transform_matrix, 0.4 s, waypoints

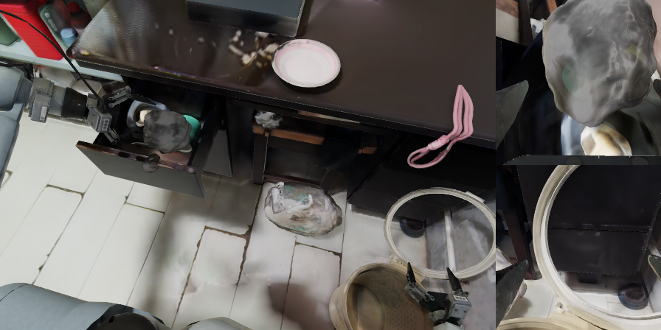R 415 -340 389, 94 23 -26, 25 -97 5, 101. L 411 478 625, 44 -69 -58, -71 13 -70, 101. Camera 111 81 1195, 44 18 -88, 39 -92 0
right matrix: 0.240 0.253 0.937 0.415 0.111 -0.966 0.232 -0.340 0.964 0.048 -0.260 0.389; gripper: 0.101
left matrix: -0.556 -0.706 0.438 0.411 -0.712 0.133 -0.689 0.478 0.429 -0.695 -0.577 0.625; gripper: 0.101

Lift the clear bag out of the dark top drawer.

right matrix: -0.109 0.466 0.878 0.403 0.387 -0.793 0.469 -0.247 0.915 0.391 -0.094 0.481
left matrix: -0.559 -0.707 0.433 0.417 -0.710 0.138 -0.690 0.436 0.429 -0.693 -0.580 0.609
